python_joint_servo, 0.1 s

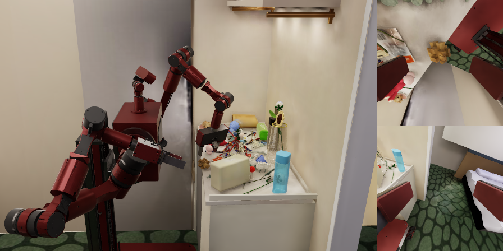R joints 148 27 -51 -130 128 92 34, 220 -490 364, 92 1 -38, 12 -95 28, 92. L joints -69 113 67 -99 -2 -70 -150, 353 148 111, -18 28 -94, -84 -54 0, 88. Torso joints 502. Base. Head 22 38. Camera 243 -1503 856, 1 94 -34, 100 -1 0
right.servo_j([2.586, 0.471, -0.890, -2.269, 2.240, 1.604, 0.599])
right.gripper.move(0.092)
left.servo_j([-1.210, 1.970, 1.165, -1.731, -0.041, -1.214, -2.616])
left.gripper.move(0.088)
torso.move(0.502)
base.move(0.000, 0.000, 0.000)
head.move(0.381, 0.662)

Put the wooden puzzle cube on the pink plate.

left.servo_j([-1.207, 1.995, 1.184, -1.766, -0.071, -1.178, -2.586])
left.gripper.move(0.089)
